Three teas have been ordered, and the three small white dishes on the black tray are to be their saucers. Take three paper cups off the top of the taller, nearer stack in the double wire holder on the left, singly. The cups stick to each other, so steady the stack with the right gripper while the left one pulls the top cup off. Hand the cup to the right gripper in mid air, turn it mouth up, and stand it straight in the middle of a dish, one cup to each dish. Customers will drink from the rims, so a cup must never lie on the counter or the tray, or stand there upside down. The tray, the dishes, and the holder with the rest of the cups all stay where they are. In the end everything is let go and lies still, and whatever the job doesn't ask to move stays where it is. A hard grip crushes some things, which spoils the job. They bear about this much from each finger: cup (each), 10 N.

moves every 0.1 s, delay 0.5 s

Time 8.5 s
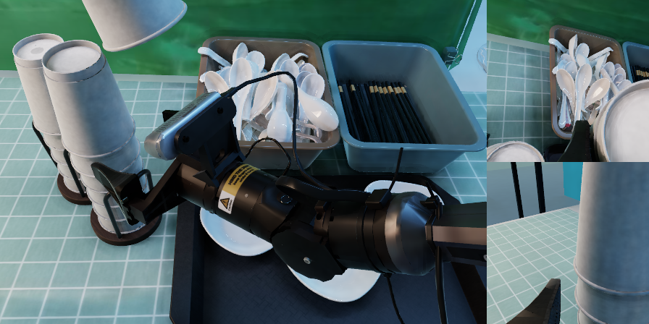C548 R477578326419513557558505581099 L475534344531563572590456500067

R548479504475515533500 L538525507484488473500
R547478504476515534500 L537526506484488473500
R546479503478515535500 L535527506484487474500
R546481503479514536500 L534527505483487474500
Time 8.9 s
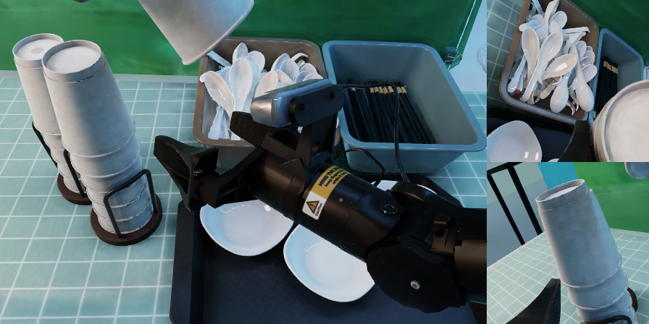C548 R493569324425511565564537567099 L486537344539564566574436519067

R547484502480514536500 L532527504483487475500
R548486501481513537500 L531527503483487475500
R542489499484512532500 L526524503485488479500
R536492499487510528500 L521521502487489483500
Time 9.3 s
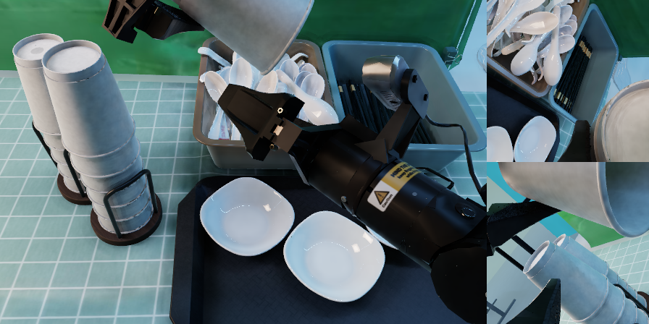C548 R508563326435506575553575540099 L497544345550562561548422540067

R527494499491507520500 L514516502490492488500
R521496499493505515500 L510513502493494492500
R513497499497503509500 L506509503496497496500
R508498499499502504500 L504508503
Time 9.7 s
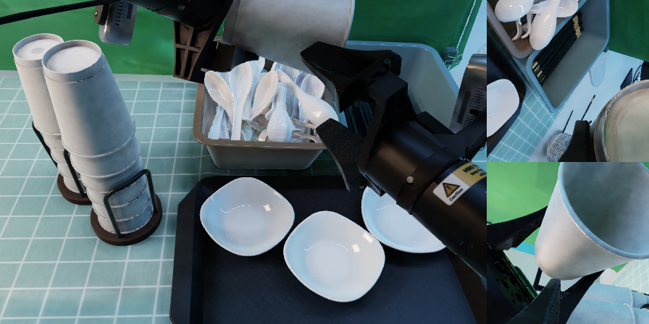C548 R524558326447501585519598510099 L508552346559556558514422561067

R505499499 L503507503
R504498499 L502507503
R504498499 L502507503
R503498499 L502507502
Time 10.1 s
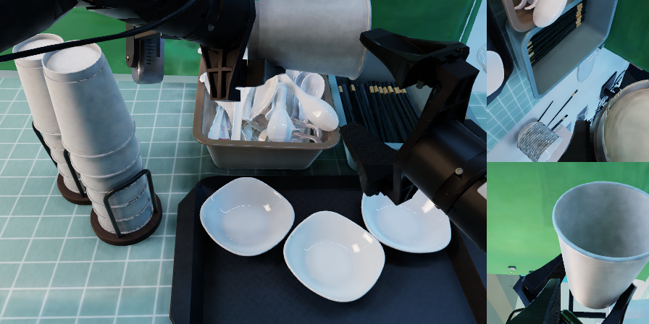C548 R530557326453500588501600500099 L511554346561554558499427568067

R503498499 L501505502
R502499500 L500503501
hold
hold
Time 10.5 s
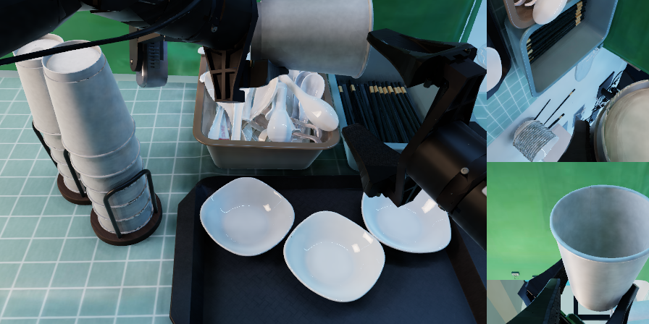C548 R531557326453500588499600499099 L511555346561554558499427569067

hold
hold
R495497510500500498500
R490494519500499497500
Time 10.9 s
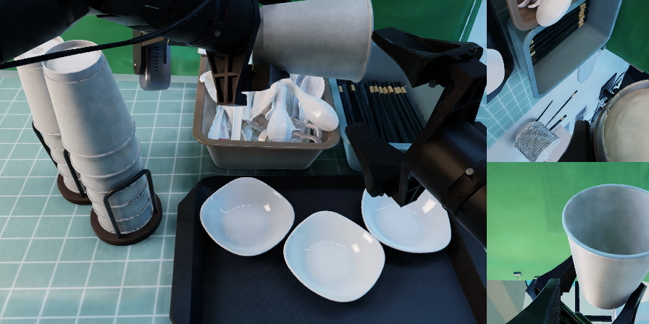C548 R532556326454500589499600500099 L512556346561555558499428569067

R481494534500499497500
R472497543499498496500
R473501541498498498500
R477504535498498498500
R483505524
R487505517
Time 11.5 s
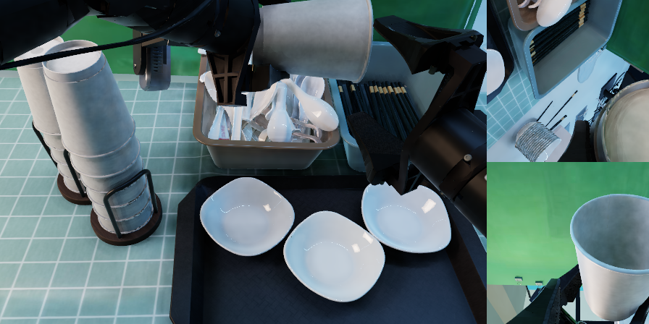C548 R531554331455499589501600502099 L512556346561555558499428569067

R491504510
R493503506
R494503503
R495504502
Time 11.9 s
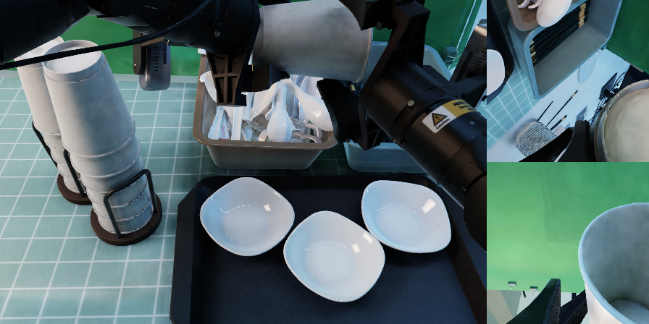C548 R525554342455500589502600501099 L512556346561555558499428569067

R495504502
R495504502
R496503502
R497502501
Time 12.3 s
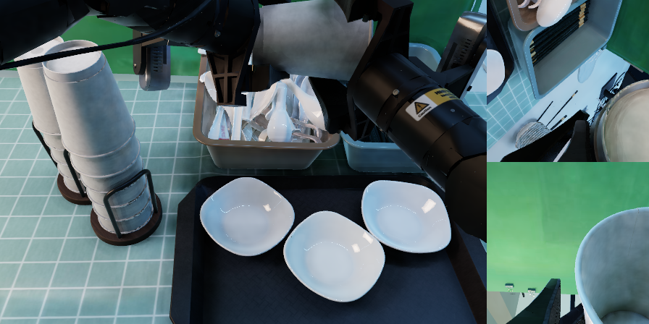C548 R523554345455500589503600501099 L512556346561555558499428569067

hold
hold
hold
hold
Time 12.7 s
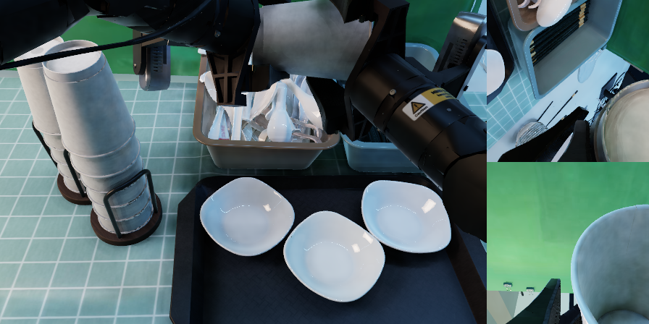C548 R522555345454501589503600500099 L512556346561555558499428569067

R500499500500500500477
R500500500500500500477
R500500500500500500488
hold
hold
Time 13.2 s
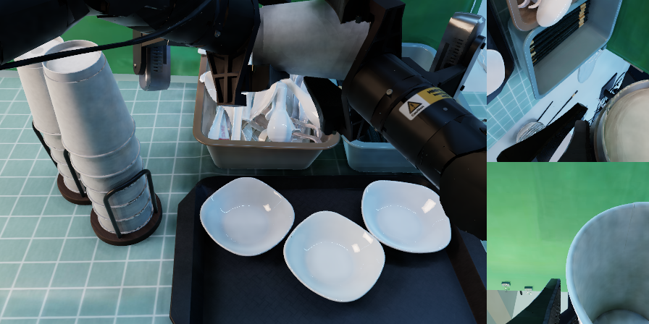C548 R522555346454502589503600500099 L512556346561555558499428569067

hold
hold
hold
hold
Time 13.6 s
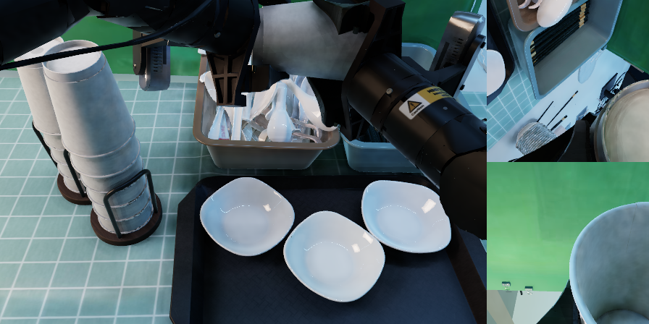C548 R522555346454502589503600500078 L512556346561555558500428569067

hold
L500500500500500500529
L500500500500500500529
L500499500500500500517
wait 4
L497496497
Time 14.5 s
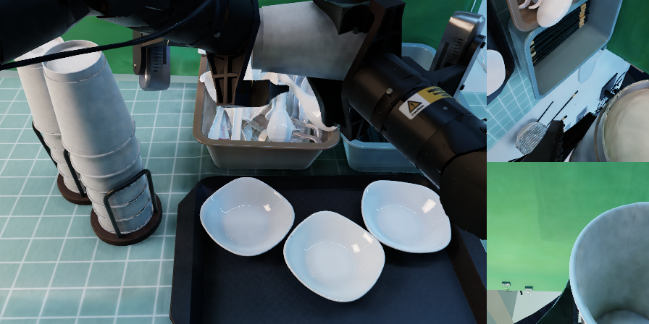C548 R522555346454502589503600500078 L512556346561555558500428569094

L494493494
R503502501501500497500 L482483483
R506504501502500494500 L472474472501501501500
R515511503504500486500 L463476465507506511500
R522518504506501479500 L460482463512511521500
R531525503507501471500 L462493468516515530500
R537527501508500465500 L464500474518516533500
